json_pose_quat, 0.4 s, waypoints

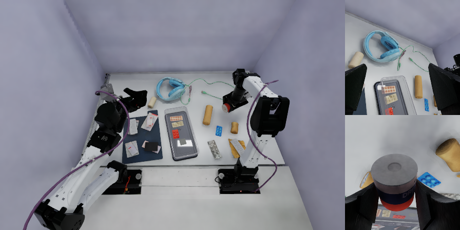R 387 -306 88, 7 -12 -99, -91 -42 -1, 54. L 304 200 321, 98 -17 -1, -13 -77 62, 96. Camera -114 37 846, 51 0 -86, 0 -100 0
{"right": {"position": [0.387, -0.306, 0.088], "rotation": [0.033, 0.840, -0.537, 0.062], "gripper": 0.054}, "left": {"position": [0.304, 0.200, 0.321], "rotation": [0.289, 0.688, 0.175, 0.643], "gripper": 0.096}}

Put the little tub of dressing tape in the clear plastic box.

{"right": {"position": [0.333, -0.256, 0.130], "rotation": [0.049, 0.903, -0.423, 0.060], "gripper": 0.041}}
